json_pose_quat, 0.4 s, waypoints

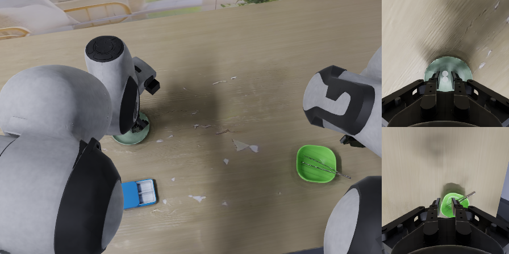R 338 -433 133, 0 0 -100, -100 -1 0, 24. L 509 34 24, 0 0 -100, -80 -59 0, 23. Camera 48 -25 983, 40 -8 -91, -21 -98 0
{"right": {"position": [0.338, -0.433, 0.133], "rotation": [0.001, 0.710, -0.704, 0.000], "gripper": 0.024}, "left": {"position": [0.509, 0.034, 0.024], "rotation": [0.002, 0.893, -0.450, 0.001], "gripper": 0.023}}

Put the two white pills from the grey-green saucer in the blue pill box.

{"left": {"position": [0.506, 0.036, 0.021], "rotation": [-0.001, 0.893, -0.450, -0.005], "gripper": 0.009}}
